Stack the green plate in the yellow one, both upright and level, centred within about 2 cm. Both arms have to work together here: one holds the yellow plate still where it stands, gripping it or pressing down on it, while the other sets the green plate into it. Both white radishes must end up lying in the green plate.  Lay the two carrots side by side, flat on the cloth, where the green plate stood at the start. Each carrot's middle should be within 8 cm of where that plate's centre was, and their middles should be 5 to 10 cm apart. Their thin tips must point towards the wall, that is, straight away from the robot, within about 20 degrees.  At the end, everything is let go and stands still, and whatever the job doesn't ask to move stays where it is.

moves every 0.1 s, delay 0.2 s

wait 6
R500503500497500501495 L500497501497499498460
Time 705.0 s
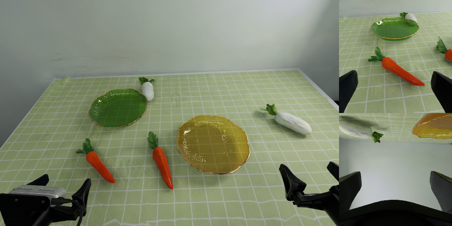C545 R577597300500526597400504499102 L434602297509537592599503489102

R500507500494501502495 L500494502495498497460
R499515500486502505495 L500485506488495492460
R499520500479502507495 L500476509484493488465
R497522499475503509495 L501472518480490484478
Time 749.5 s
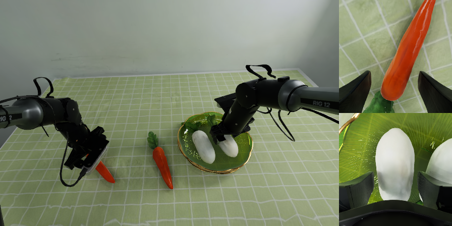C545 R543620338494598517407501462063 L436628325501600501461501408064

R525479497503507501500 L500508496498502501500
R532482496504510502500 L499506496498502501500
R537484494505511502500 L500505496
R540484494506512502500 L500505496
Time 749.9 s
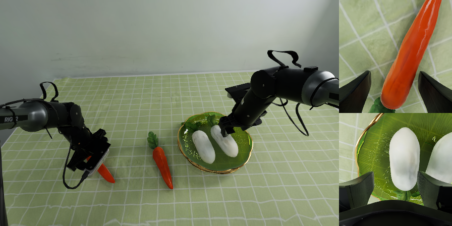C545 R550611338493597522405501468063 L436631325500600502459502409064

R540484496507513502500 L500505496
R541484497508513502500 L500505496
R541484497508514501500 L500505496
R542484496509514501500 L500504496
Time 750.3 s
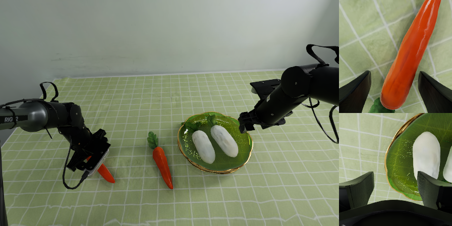C545 R563605336495596529402501482063 L436631325500600501459501409064

R540484496509514501500 L500503498
R528489497506509501500
R524491498505508501500
R522492498505508500500
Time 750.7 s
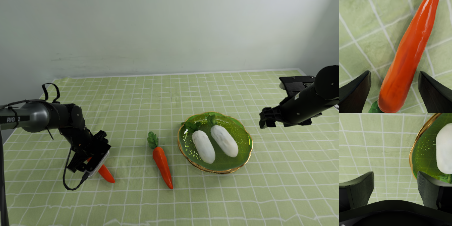C545 R576600335500592538400501497063 L436632324500600500459500409064

R522491498505508500500
R519492498505507501500
R516493498504506500500
R513495498503505501500
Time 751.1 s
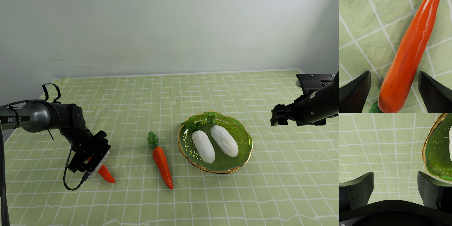C545 R583598334503590543400501505063 L436632324500600500458500409064

R510496499503504501500
R510496498502504501500
R509496498502503500500
R509496499503503500500
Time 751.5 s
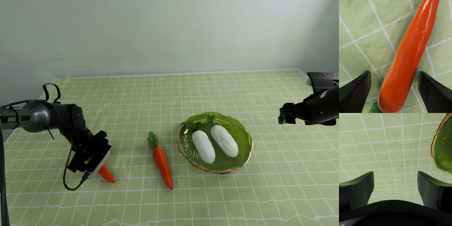C545 R587596334506589545401501510063 L436632324500600500458500409064

R508496499503503500500
R505498499
R503498499
R502499499
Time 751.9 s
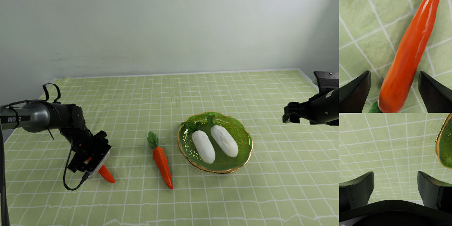C545 R589595334507588547401501513063 L436632324500600500458500409064

hold
hold
hold
hold
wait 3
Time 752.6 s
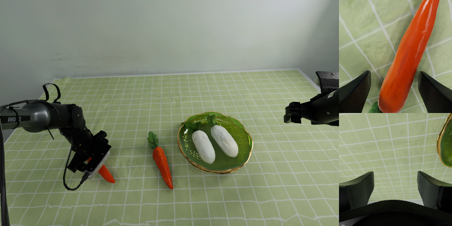C545 R590595333508588547401501514063 L436632324500600500458500409064

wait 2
L500500500500500500460
L500499500500500500460
L500500500500500500460
L500500500500500500469
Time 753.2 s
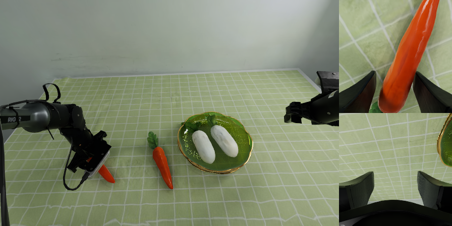C545 R590595333508588547401501514063 L436632324500600500458500409041

L500500500500500500471
L500500500500500500472
L500500500500500500472
L500495500
